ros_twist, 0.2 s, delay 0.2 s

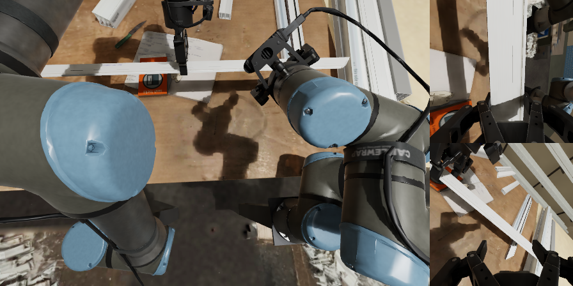R 386 -182 320, 73 -13 -67, 40 -71 58, 87. L 479 55 212, -55 -1 -84, -84 0 55, 63. Camera 82 0 728, 28 -5 -96, -6 -100 3

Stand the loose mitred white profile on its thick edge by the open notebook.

right_twist: {linear: {x: 0.036, y: 0.110, z: -0.029}, angular: {x: -0.29, y: -0.10, z: 0.33}}
right_gripper: {position: 0.087}
left_twist: {linear: {x: 0.000, y: 0.000, z: 0.000}, angular: {x: 0.00, y: 0.00, z: 0.00}}
left_gripper: {position: 0.024}
